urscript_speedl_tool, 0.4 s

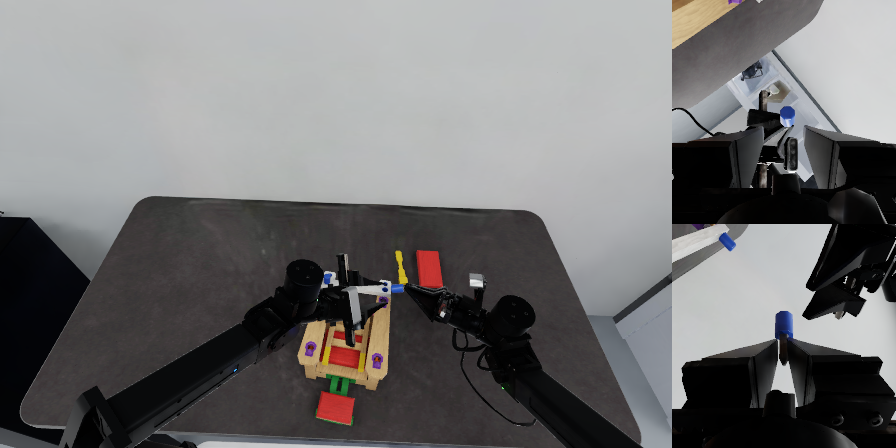R 159 620 368, -86 -2 51, -34 -73 -60, 7. L 97 618 357, 90 28 34, -10 -63 77, 34. Camera 886, 1 75 66, 100 -2 0

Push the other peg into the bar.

speedl(in_tool([0.001, 0.000, 0.000, 0.00, 0.00, 0.00]), a=5) # right
rq_move(255) # right
speedl(in_tool([0.002, 0.000, 0.002, 0.00, 0.00, 0.00]), a=5) # left
rq_move(158) # left
